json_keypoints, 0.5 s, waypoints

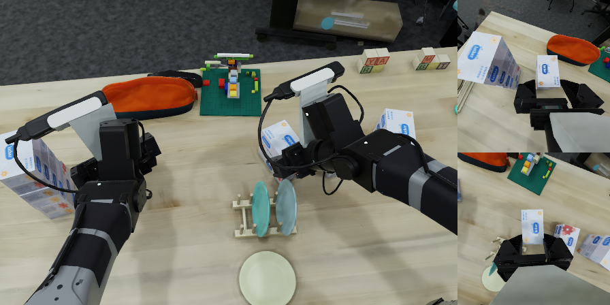R 378 -84 92, 51 22 -83, 39 -92 0, 56. L 403 286 120, 68 32 -66, 42 -91 -1, 79. Camera 19 90 768, 49 -5 -87, -11 -99 0
{"right": {"points": [317.2, -110.0, 191.6, 363.3, -48.8, 91.7, 393.1, -118.8, 91.6]}, "left": {"points": [320.9, 248.0, 198.6, 423.6, 241.0, 119.3, 381.9, 331.4, 119.8]}}

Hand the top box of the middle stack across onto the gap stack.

{"right": {"points": [318.0, -110.4, 188.9, 357.7, -33.8, 88.9, 399.7, -135.7, 88.3]}, "left": {"points": [323.5, 251.3, 199.9, 418.5, 260.5, 120.8, 393.1, 317.0, 121.1]}}
